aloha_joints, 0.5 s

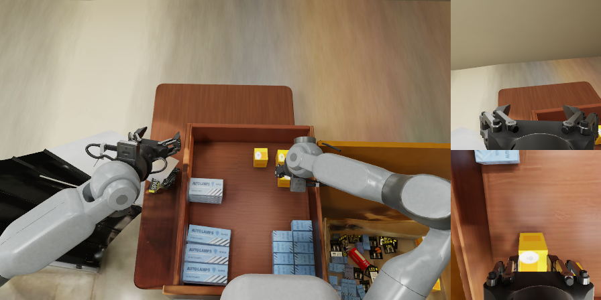R joints 58 61 -115 96 -13 22 -40, 548 -164 69, 26 0 -97, 0 100 0, 44. L joints 101 23 -90 -124 -140 30 -52, 530 210 391, 81 -14 -57, -15 -99 2, 89. Camera 44 30 1249, 45 1 -89, 3 -100 0
[1.758, 0.402, -1.571, -2.160, -2.445, 0.526, -0.905, 1.00, 1.017, 1.058, -2.008, 1.669, -0.226, 0.386, -0.690, 0.49]

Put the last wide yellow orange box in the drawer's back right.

[1.758, 0.402, -1.571, -2.160, -2.445, 0.526, -0.905, 1.00, 0.994, 1.063, -2.011, 1.664, -0.238, 0.369, -0.680, 0.43]
